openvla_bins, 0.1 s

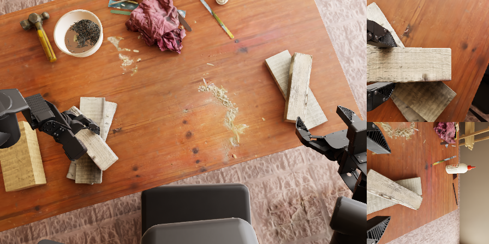R 374 -36 780, -16 -69 70, 96 -26 -4, 108. L -312 54 916, 18 32 93, -76 65 -8, 63. Camera 945, -4 -17 -98

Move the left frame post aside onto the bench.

128 128 128 128 128 128 255 128 128 128 128 128 128 50
